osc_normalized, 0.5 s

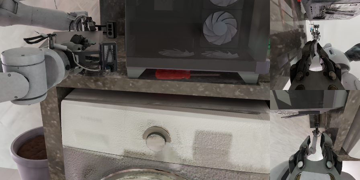R 335 -68 85, 59 81 0, 0 0 -100, 35. L 359 231 86, 17 -98 0, 0 0 100, 2. Camera 293 -827 260, 19 91 -36, 98 -21 0

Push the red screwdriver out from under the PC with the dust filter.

[-0.002, 0.007, 0.001, 0.001, -0.009, 0.011, 1.00, 0.000, 0.000, 0.000, 0.000, 0.000, 0.000, 1.00]
